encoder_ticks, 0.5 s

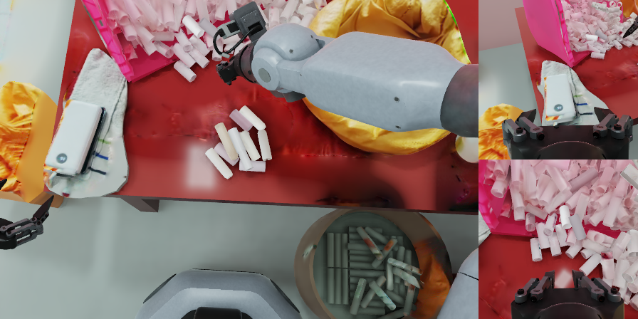R joints 40 67 -101 87 122 -22 11, 594 -2 90, 40 34 -85, 62 -78 -2, 28. L joints 120 -70 -70 -137 -26 29 27, 306 329 146, 79 -21 -57, -27 -96 -3, 90. Camera 176 -51 907, 26 1 -97, 5 -100 0
2506,2814,904,3039,3430,1803,2173,28,3417,1251,1248,490,1756,2380,2358,90

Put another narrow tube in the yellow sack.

2559,2700,852,3353,3653,1974,2478,28,3417,1251,1248,490,1756,2380,2358,90
